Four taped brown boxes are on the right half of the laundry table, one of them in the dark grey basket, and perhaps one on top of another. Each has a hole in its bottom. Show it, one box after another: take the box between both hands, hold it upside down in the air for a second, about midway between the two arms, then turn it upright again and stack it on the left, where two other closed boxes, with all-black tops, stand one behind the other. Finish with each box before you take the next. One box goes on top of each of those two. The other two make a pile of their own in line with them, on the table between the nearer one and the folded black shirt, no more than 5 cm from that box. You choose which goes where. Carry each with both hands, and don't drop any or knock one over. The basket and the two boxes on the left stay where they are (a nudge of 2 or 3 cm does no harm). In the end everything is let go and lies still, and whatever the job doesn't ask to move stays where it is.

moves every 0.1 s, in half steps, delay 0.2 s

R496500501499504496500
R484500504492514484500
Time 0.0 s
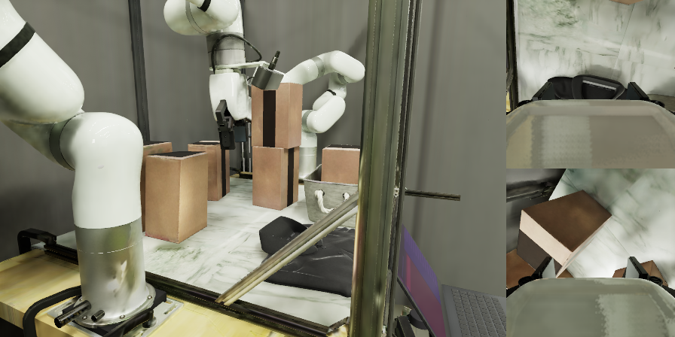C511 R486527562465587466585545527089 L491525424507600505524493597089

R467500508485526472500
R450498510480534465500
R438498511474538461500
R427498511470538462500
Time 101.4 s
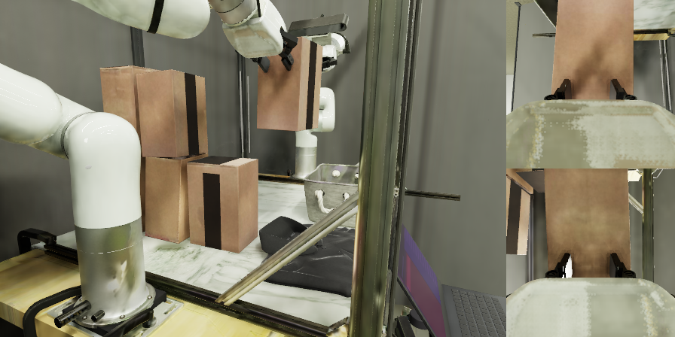C511 R533478465453540421586500449050 L515478435545549575414501552051

R477506485509502495500 L477504485490502506500
R477508485507502495500 L478504487490500506500
R478508487507502495500 L478502487491500505500
R476508488509502495500 L476502488491502505500
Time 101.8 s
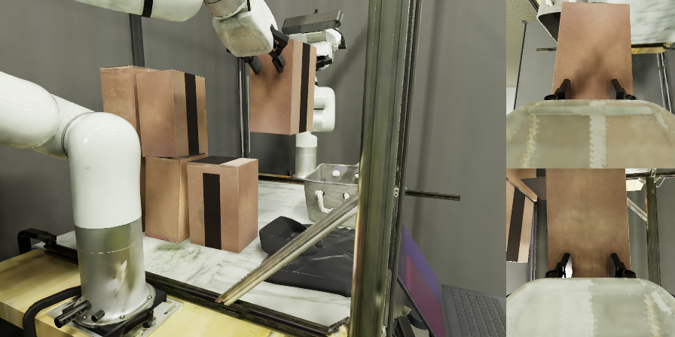C511 R529479462454546424585500448050 L510479432544557569415501553051

R476506488509502495500 L477502490491502505500
R474508488507502495500 L475502490491500504500
R472508489507500495500 L475504490491500504500
R473508491507500495500 L476504492493500505500
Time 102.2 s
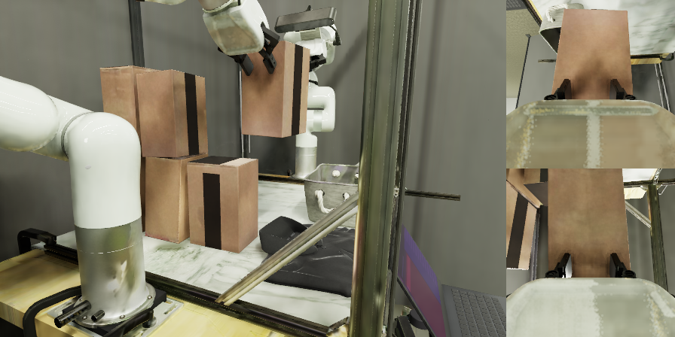C511 R524481459455553428585499447050 L505481429542564564416501554051

R473506491505500496500 L476504492493498505500
R473508491507500495500 L476504492493498505500
R473508491507502495500 L476504492493500505500
R473508491505500496500 L474504495493500505500
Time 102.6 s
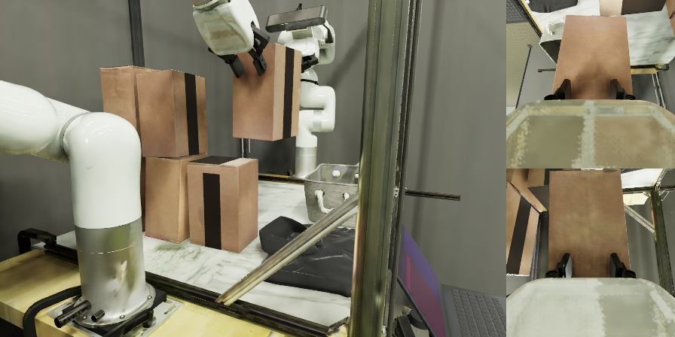C511 R519482458458558430585499447050 L500482427539570560415501553051

R474508493506500498500 L474504495493498503500
R474508493506500498500 L476504494493498503500
R474506493505498496500 L476506494493498505500
R472508494507500495500 L474506495493498505500
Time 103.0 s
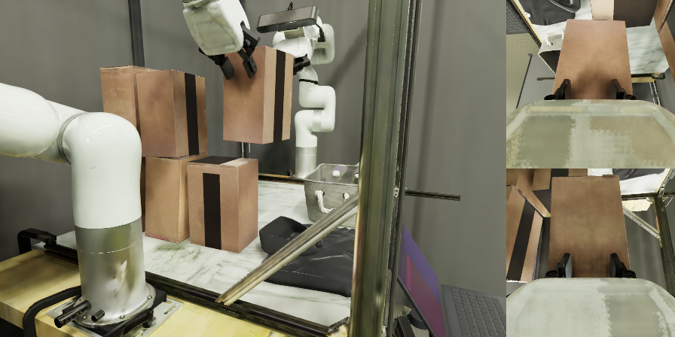C511 R514484456459562433585500447050 L494484425536574556415502553051

R472508494505500496500 L476506494493498505500
R472506494503498497500 L476506494494498502500
R472508494505498496500 L477506496494498502500
R473508495505500496500 L475508497495498504500
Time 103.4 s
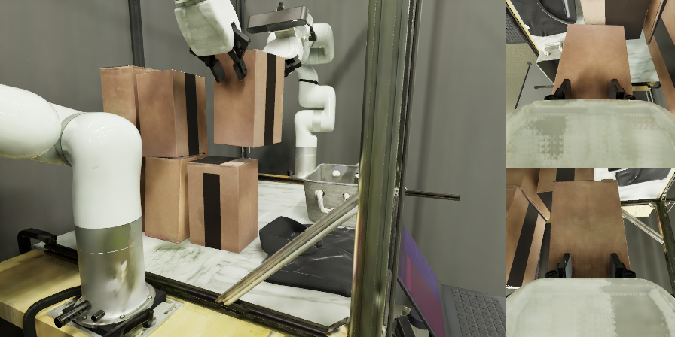C511 R508486455462566435586499449050 L489485423533579552415502552051

R474506495504498499500 L477508496495498504500
R473506495504498499500 L479508495494496502500
R474506495503498497500 L479508495494496502500
R476506494504498499500 L481508496495496504500
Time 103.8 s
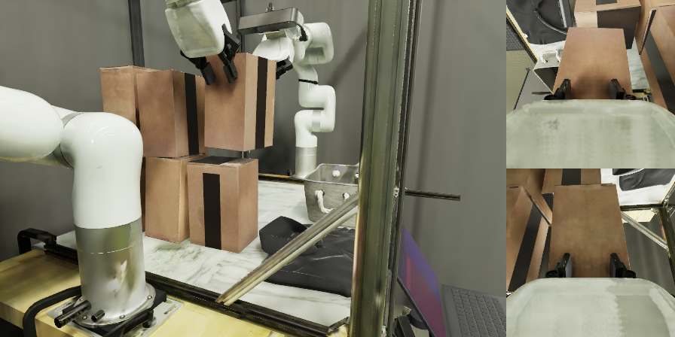C511 R503488455465570438587499450050 L484487422530582549414502551051

R479506495504498499500 L484506498
R481506496503496497500 L486506497496498501500
R481504496 L486506497496496501500
R483504496502498499500 L489506498496496501500
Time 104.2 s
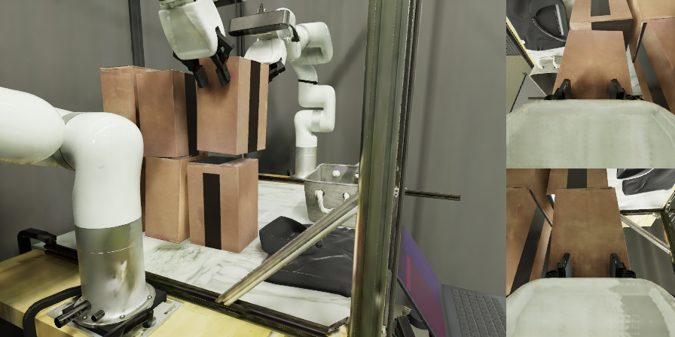C511 R499490454467572439588499452050 L480489421528584547413502549051

R486502497 L490506497
R488502496 L491506499498498501500
R490502497500498500500 L493506498
R490502497 L495506498499498503500
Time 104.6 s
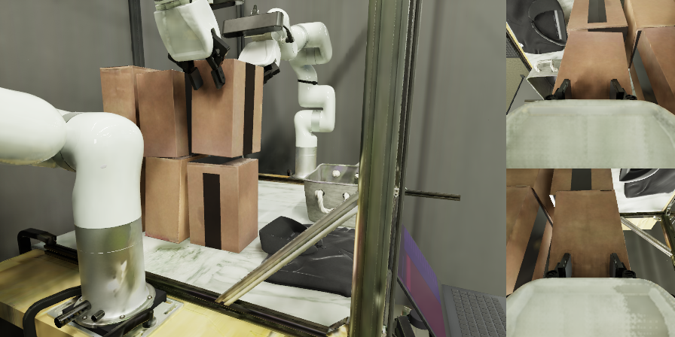C511 R495491454469574440588499453050 L477490420526585545412502547051

R490502497500498500500 L495506498
R492502497 L495506498498498501500
R490502497502498499500 L495506498
R492502497 L497506499
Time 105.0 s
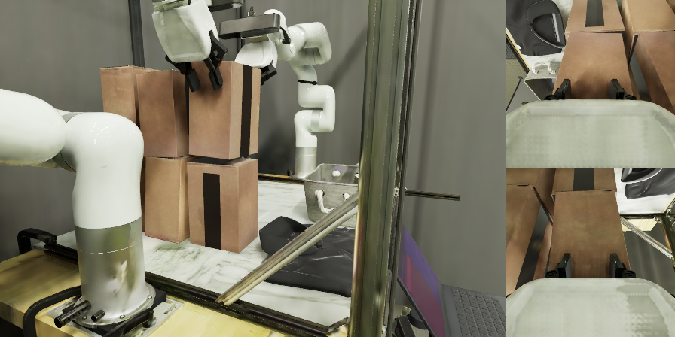C511 R494492454470574440589499455050 L476491420524586545411501545051

R495498498 L497504499
R495500498498498501500 L497504499498498501500
R495500498
R495502498 L500504500
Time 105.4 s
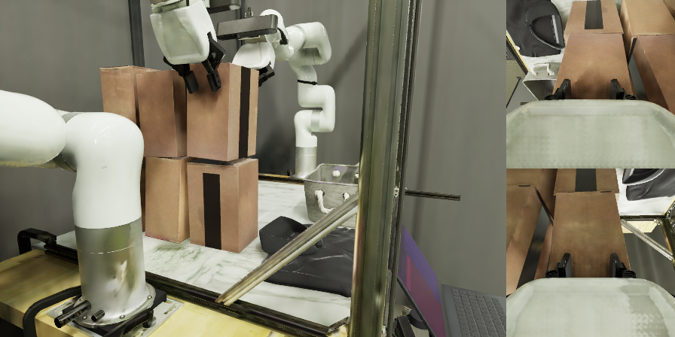C511 R492493454471575440590499456050 L475492419524586545410502544051

R497502497500498500500 L500504500500498500500
R495502498 L497504499
R497502497 L499504498
R497502499 L500506500
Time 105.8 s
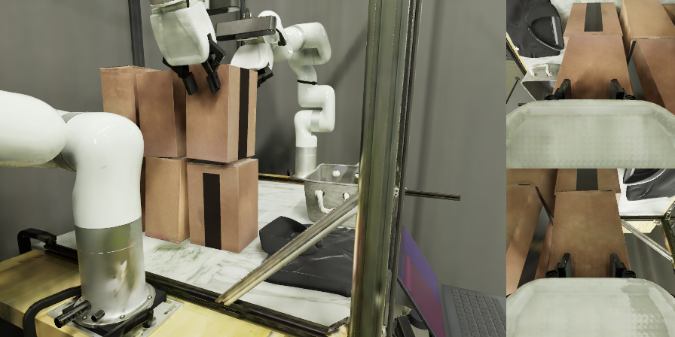C511 R491494454472575440590499457050 L475493419523587544410502543051

R499504498 L500506500
R499504498 L500506500
L501504502
R500504500 L501504502
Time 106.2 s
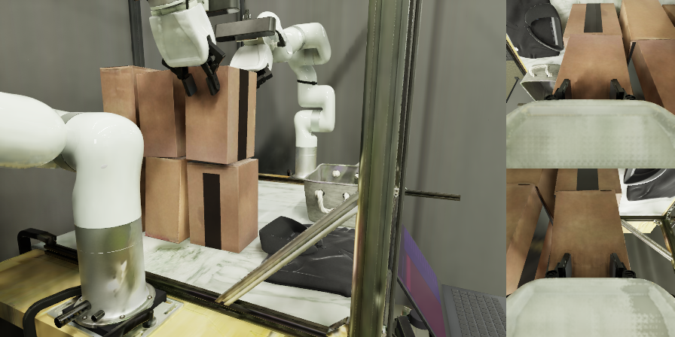C511 R491495453472574440590499457050 L475493419523587545410502543051

R500504500 L500506500
R500504500 L500506500
hold
hold
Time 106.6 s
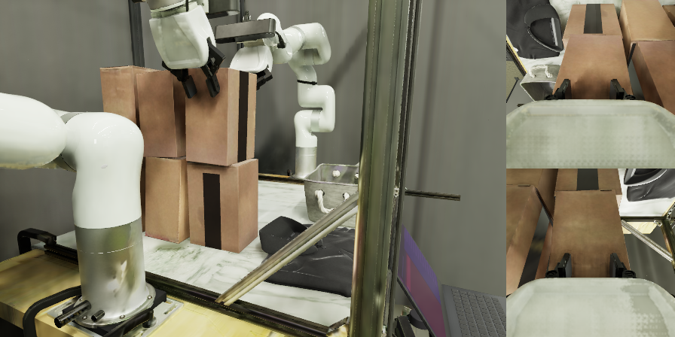C511 R491495453472574439590499457050 L475494419523587545410502543051

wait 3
R502500506 L498500494
R506500510 L496500489
R508488516 L494488485
R509476518 L494474483
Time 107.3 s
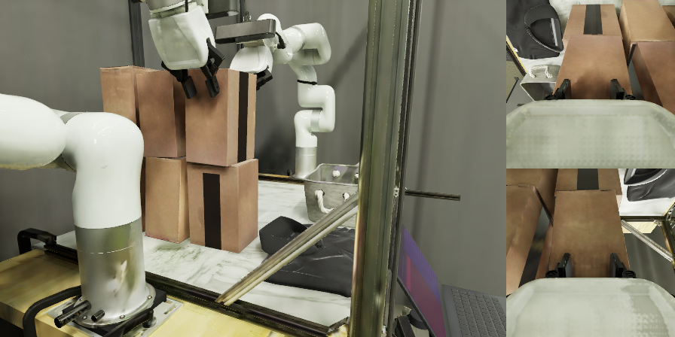C511 R491495454472574439590499457050 L474494418523587545410502543051

R514446525500498500538 L489442476500500500538
R517422532500498500538 L486420469500500500538
R515404533498500501528 L488408468502500499527
R514404531498500501510 L488406468502500499509
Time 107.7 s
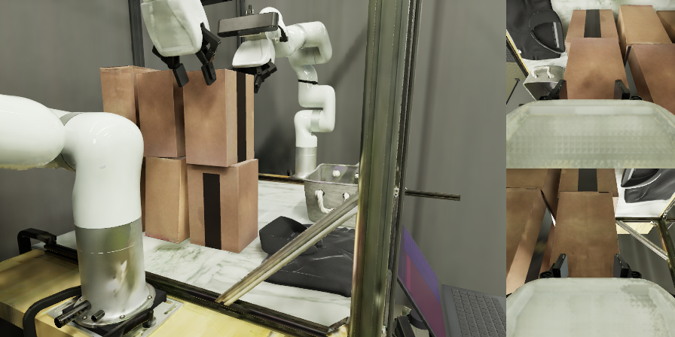C511 R494488459472575440591499458069 L472487413522587544409501543070

R512422525 L490420474
R510438522 L494436479
R507470512 L498466488
R501490504 L500490496
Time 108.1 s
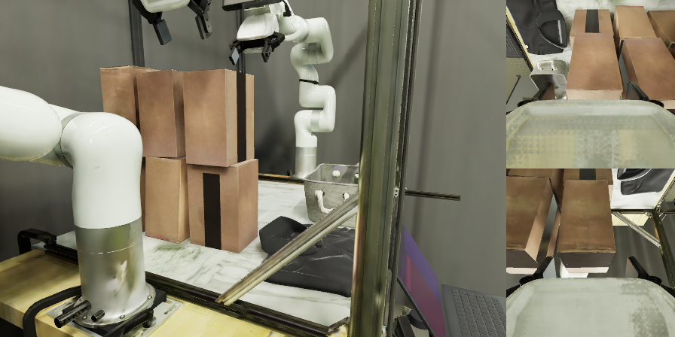C511 R497470465472574439591499458088 L469470407522587545409501542088

L500502500
R500504500
R500504500
R500504500
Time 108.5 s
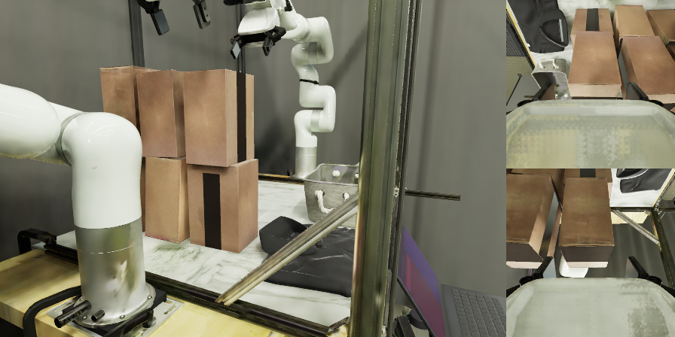C511 R497467466472574439591499458088 L469467406522587545409501542088

hold
hold
hold
hold
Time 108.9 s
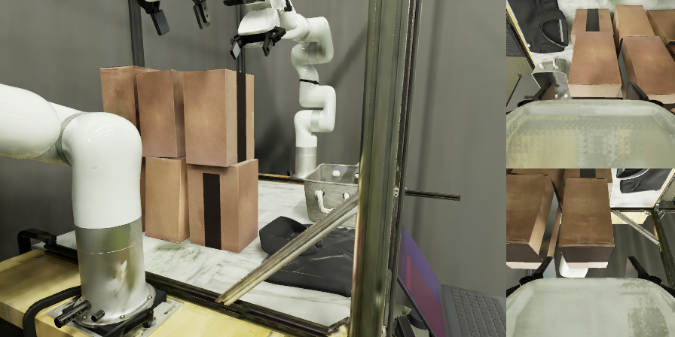C511 R497468466472574439591499458088 L469467406522587545409501542088

hold
hold
hold
hold
